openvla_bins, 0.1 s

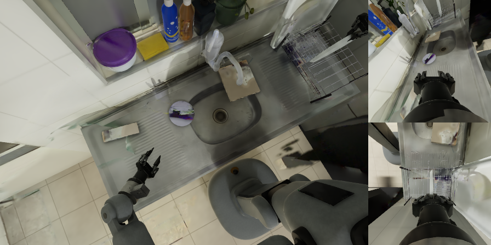R 728 -374 909, 4 17 98, -46 -87 17, 16. L -126 139 923, 33 -56 76, 57 76 31, 49. Camera 1076, 1 -20 -98

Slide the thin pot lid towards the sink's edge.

128 128 130 128 128 128 0 128 128 128 128 128 128 125
